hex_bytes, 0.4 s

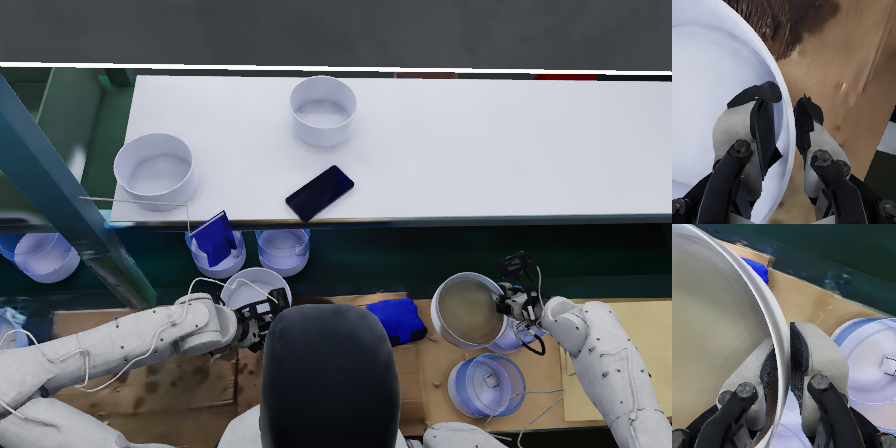R 450 1044 393, -37 76 54, 89 12 43, 7. L -78 1112 311, 49 85 18, 33 1 -94, 9. Camera 1354, 6 88 48, 100 -7 0

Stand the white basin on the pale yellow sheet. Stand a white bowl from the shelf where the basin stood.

74BA1B62168E84D9A2FFF53675D85384781F799FFF
